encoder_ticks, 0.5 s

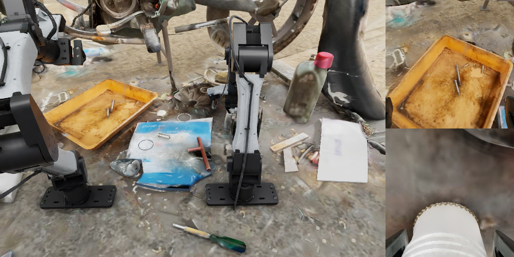R joints -4 118 84 -56 1 -85, 381 -258 22, 0 -2 -100, 99 -16 0, 71. L joints 17 53 66 -49 15 10, 278 272 304, 82 -2 -57, -1 -100 1, 98. Camera -448 -93 636, 76 0 -65, -1 -100 -1
2004,3396,3008,1410,2060,1085,71,2247,2647,2798,1490,2221,2164,98

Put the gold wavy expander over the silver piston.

2004,3396,3049,1365,2062,1084,73,2247,2647,2798,1490,2221,2164,98
